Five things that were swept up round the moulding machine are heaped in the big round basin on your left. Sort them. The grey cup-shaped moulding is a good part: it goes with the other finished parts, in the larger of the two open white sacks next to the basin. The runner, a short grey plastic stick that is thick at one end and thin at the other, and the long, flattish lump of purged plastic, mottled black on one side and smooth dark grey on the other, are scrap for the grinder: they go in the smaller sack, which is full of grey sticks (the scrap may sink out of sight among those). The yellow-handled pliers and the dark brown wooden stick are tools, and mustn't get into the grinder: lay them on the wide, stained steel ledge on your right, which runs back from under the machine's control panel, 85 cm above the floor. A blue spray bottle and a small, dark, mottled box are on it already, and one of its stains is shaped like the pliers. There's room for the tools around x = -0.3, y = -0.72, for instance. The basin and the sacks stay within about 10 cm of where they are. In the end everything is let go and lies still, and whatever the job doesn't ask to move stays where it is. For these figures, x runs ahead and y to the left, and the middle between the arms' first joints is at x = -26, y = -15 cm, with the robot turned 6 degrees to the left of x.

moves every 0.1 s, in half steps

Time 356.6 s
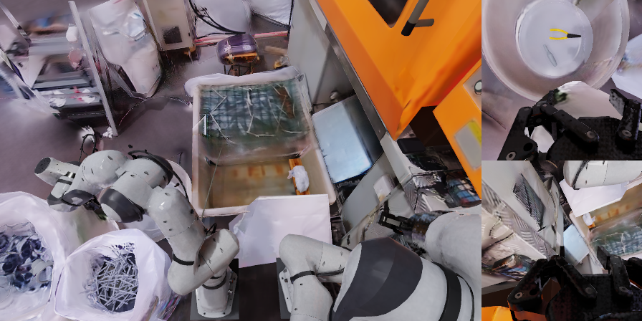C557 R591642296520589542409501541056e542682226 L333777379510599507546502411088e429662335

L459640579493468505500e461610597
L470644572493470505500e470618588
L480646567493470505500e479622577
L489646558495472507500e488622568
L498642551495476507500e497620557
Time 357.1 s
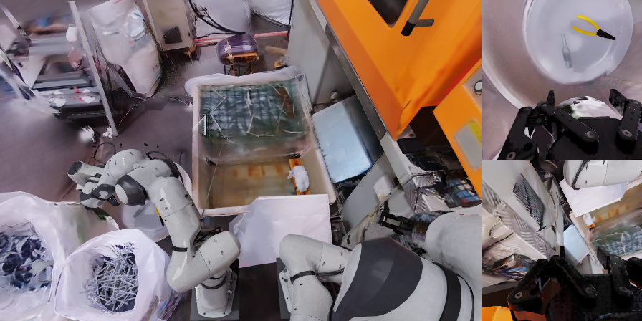C557 R591642296520589542409501541056e542682226 L329817396505600503568499427088e423692356

L505634542495480507500e504616546
L510624533495482505500e506610534
L515612526497484504500e509598525
L517598520497486504500e512586517
L516584514497488504500e514572512
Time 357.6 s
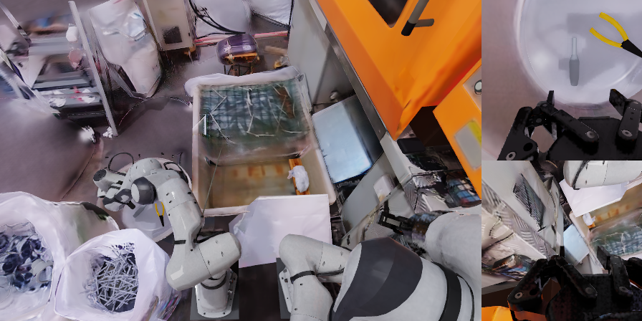C557 R591642296520589542409501541056e542682226 L334848403502600500579499438088e424717363

L515566510498490504500e511558509
L511546507498494504500e509540505
L504522503e506522503
L498504504e504508502
L496496502
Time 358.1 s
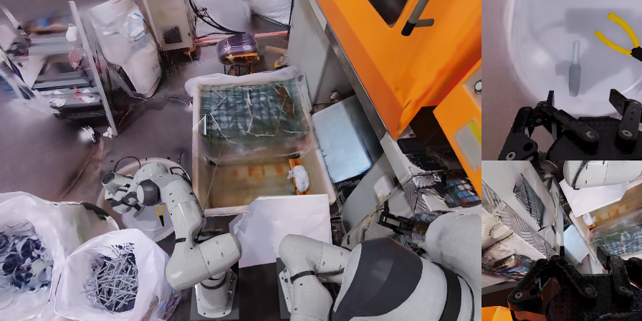C557 R591642296520589542409501541056e542682226 L336857404500600500581500441088e426725364

hold
hold
hold
L500528502500502500468
L502558500500504500468
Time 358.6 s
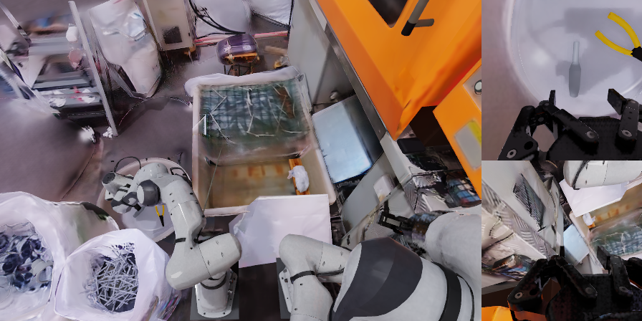C557 R591642296520589542409501541056e542682226 L337860404500600499580499440078e425727363

L502574500500504500472
L498546502502502502483
L497526506502500500493
L498526504
L498536500
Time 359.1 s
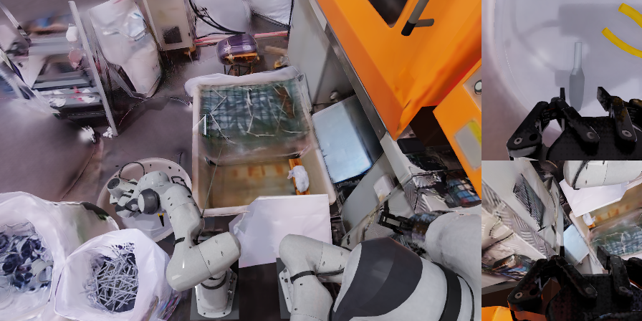C557 R591642296520589542409501541056e542682226 L337872403501600500580499440056e423738360

L496532500e483526478
L497518504e482512482
L494512503
L498512500
L500516502
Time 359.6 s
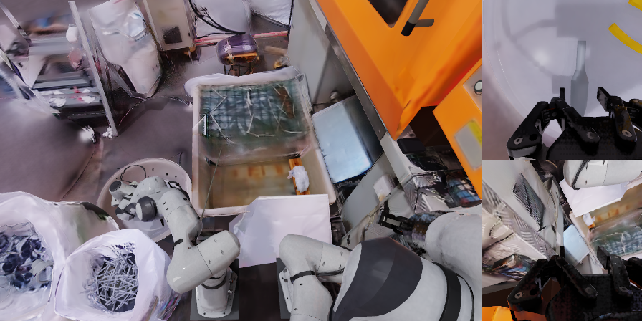C557 R591642296520589542409501541056e542682226 L337877404501600500580500440056e420743356

L500514502
L496514500
L496506498
Le491498495
hold
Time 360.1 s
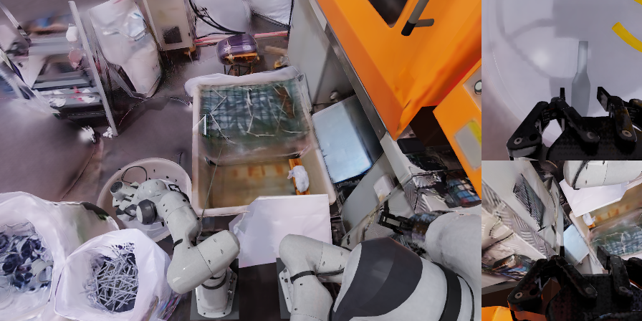C557 R591642296520589542409501541056e542682226 L337879404501600500580500440056e420746354

hold
hold
hold
hold
hold
hold
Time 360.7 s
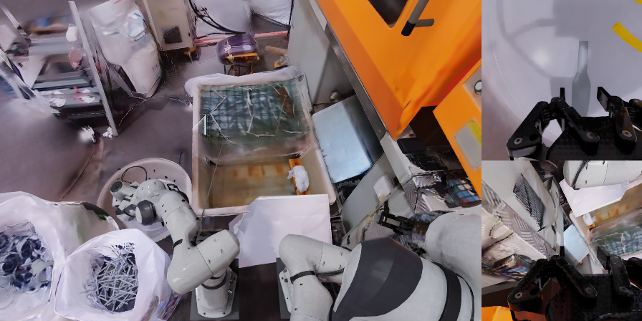C557 R591642296520589542409501541056e542682226 L337879404500600500580500440056e419745354

L500500500500502500460
L500500500500502500460
L500500500500500500460
L500500500500500500460
L502502500500500500469
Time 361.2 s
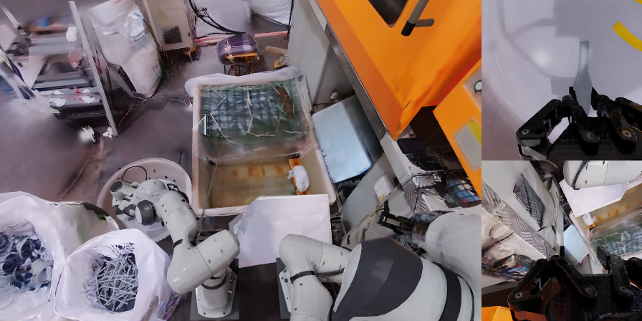C557 R591642296520589542409501541056e542682226 L337879404500600500579500439027e419744354

L502502500500500500474
L502502500500500500474
L502502500500500500474
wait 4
L504452498
L507404495
L507364493
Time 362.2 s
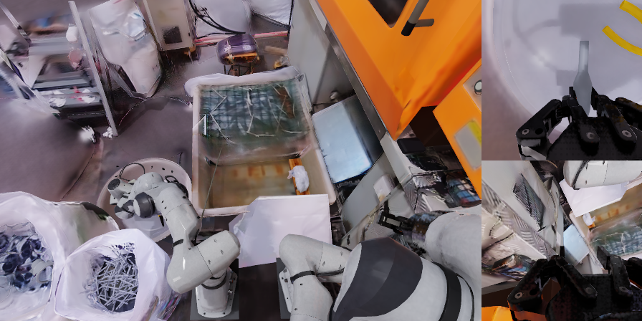C557 R591642296520589542409501541056e542682226 L337867404500600500579500439027e421732358

L511368489498502500490
L507388477498506500490
L507388475500508500490
L508380469500512502490
L511382460500516500490
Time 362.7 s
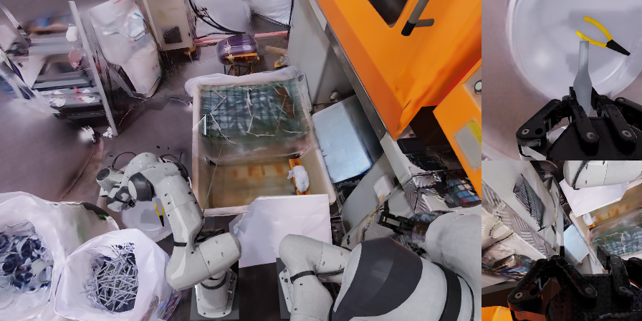C557 R591642296520589542409501541056e542682226 L340837398500600500574500433027e427701362

L514388452500520500490
L514392448500522500490
L514390446500522502490
L516390448500522502490
L514390448500524502490
